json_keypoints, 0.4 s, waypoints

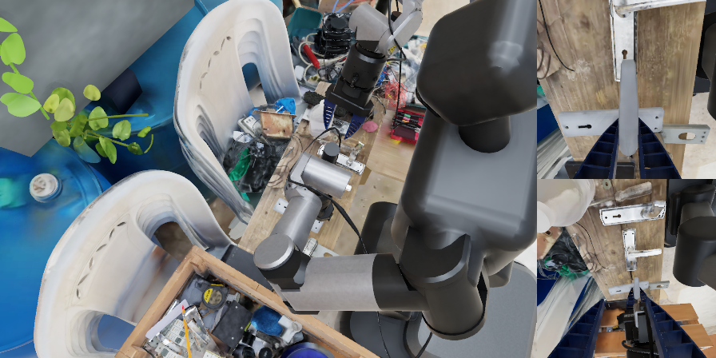R 236 -176 213, 6 41 -91, -98 22 3, 51. L 238 15 68, 1 0 -100, -99 13 -1, 19. Camera 196 433 1295, 14 -36 -92, -94 -35 0
{"right": {"points": [228.9, -224.9, 322.4, 271.2, -184.0, 211.9, 201.8, -168.6, 213.9]}, "left": {"points": [236.5, 15.3, 187.5, 219.0, 17.6, 67.2, 257.6, 12.5, 67.8]}}

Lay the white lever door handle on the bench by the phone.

{"right": {"points": [228.5, -225.0, 321.9, 270.8, -184.3, 211.3, 200.8, -168.7, 213.5]}, "left": {"points": [236.1, 15.9, 179.9, 227.7, 17.0, 59.7, 247.6, 14.4, 60.0]}}
